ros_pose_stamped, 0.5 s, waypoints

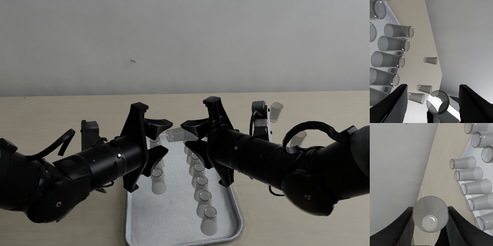R 355 -29 155, 70 66 -29, -21 -19 -96, 32. L 359 27 145, 76 -58 -30, 23 -19 95, 51. Camera 6 -21 462, 78 1 -63, 0 -100 -2
right_pose: {position: {x: 0.3554, y: -0.0291, z: 0.1553}, orientation: {x: -0.735, y: 0.321, z: -0.235, w: 0.550}}
right_gripper: {position: 0.0323}
left_pose: {position: {x: 0.3589, y: 0.0275, z: 0.1449}, orientation: {x: 0.725, y: 0.351, z: 0.266, w: 0.529}}
left_gripper: {position: 0.0508}

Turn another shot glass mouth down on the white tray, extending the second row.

right_pose: {position: {x: 0.3511, y: -0.0212, z: 0.1478}, orientation: {x: -0.684, y: 0.382, z: -0.205, w: 0.586}}
right_gripper: {position: 0.0288}
left_pose: {position: {x: 0.3570, y: 0.0158, z: 0.1463}, orientation: {x: 0.675, y: 0.400, z: 0.222, w: 0.579}}
left_gripper: {position: 0.0402}
